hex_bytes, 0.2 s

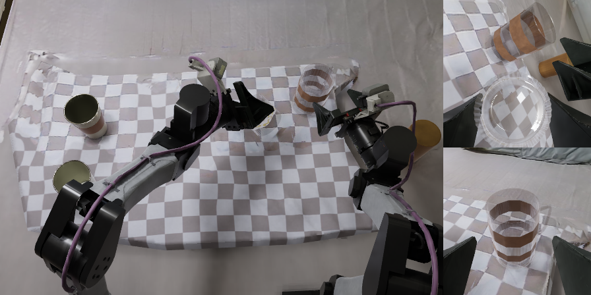R 241 724 433, -37 -2 93, 93 1 37, 86. L 69 736 418, 74 24 63, 56 -73 -39, 70. Camera 855, -2 92 40, 100 2 0

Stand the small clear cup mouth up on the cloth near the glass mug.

80080080080080080000086E7F47EF76D7ED631AA7
